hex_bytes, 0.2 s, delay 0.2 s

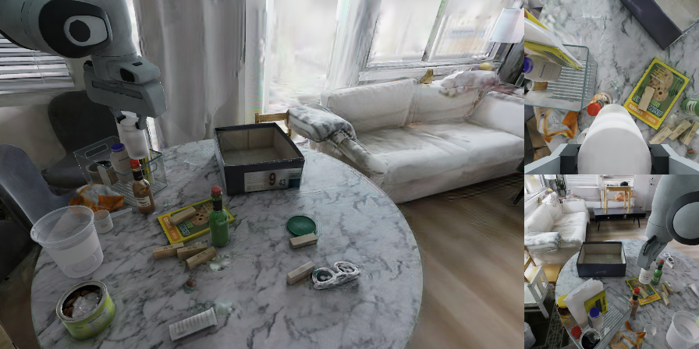R -305 266 606, -3 100 4, 92 4 -39, 46. Camera 568, 2 56 83, 100 -3 0

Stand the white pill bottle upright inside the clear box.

86A6BC8118077FC7EB7D6
